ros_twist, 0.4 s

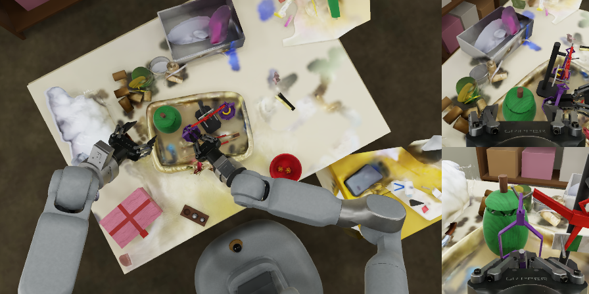R 625 -79 86, 82 22 -52, 26 -97 -1, 9. L 668 26 237, 30 -57 -76, -88 -47 0, 69. Camera 469 -108 1263, 5 -3 -100, -47 -88 0

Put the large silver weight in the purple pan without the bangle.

right_twist: {linear: {x: 0.001, y: -0.002, z: -0.023}, angular: {x: 0.00, y: 0.00, z: 0.00}}
right_gripper: {position: 0.000}
left_twist: {linear: {x: -0.012, y: 0.026, z: 0.030}, angular: {x: 0.00, y: 0.00, z: -0.01}}
left_gripper: {position: 0.070}
